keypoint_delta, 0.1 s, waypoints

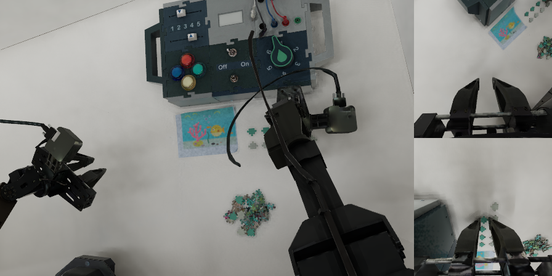R -64 846 78, 0 100 -2, 7 -2 -100, 16. L -465 722 0, 23 94 24, 78 -3 -63, 30. Camera 859, -29 95 7, 96 29 0

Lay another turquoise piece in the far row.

R502501504501500497500500506 L502500500500501497493500503
